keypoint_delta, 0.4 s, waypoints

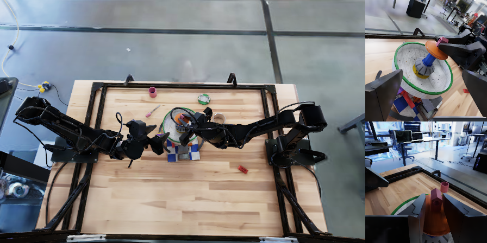R 6 808 391, -74 25 62, 64 1 77, 21. L -83 808 336, 72 35 60, 69 -45 -57, 79. Camera 1024, 1 91 42, 100 -1 0

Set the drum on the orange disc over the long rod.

R500499500504498504498498497 L500500500503497497497502503
